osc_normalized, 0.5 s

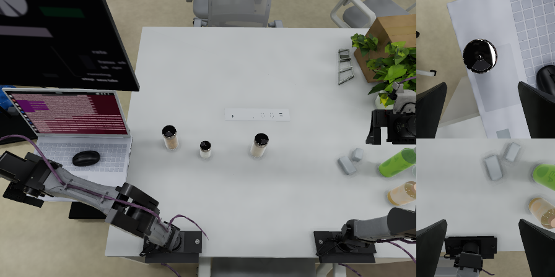R 267 -359 315, 45 -2 -89, 0 -100 2, 87. L 146 708 224, 22 60 -77, 96 -27 7, 86. Camera -124 193 1064, 46 -1 -89, 0 -100 1

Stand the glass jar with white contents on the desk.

[0.000, 0.000, 0.000, 0.000, 0.000, 0.000, -1.00, 0.062, 0.207, -0.275, 0.027, 0.015, -0.007, -0.94]
